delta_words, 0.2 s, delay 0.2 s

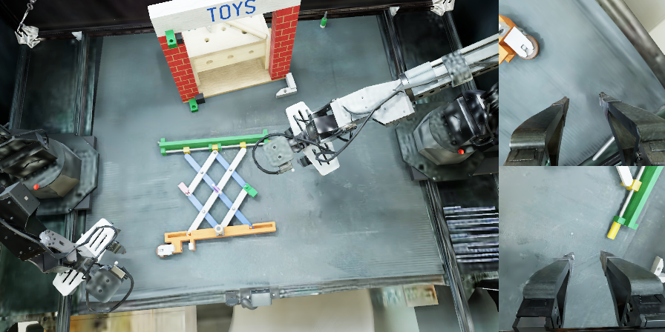R 95 723 278, -27 96 6, -45 -18 87, 29. L -301 779 48, 25 97 -7, -57 9 -81, 33. Camera 818, -1 95 32, 100 1 0

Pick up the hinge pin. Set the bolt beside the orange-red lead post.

R right 42 down 1 away 50 tipaway 4 ccw 5 tipright 6 close 1 L left 17 up 6 near 13 tipaway 1 cw 9 tipleft 3 close 5
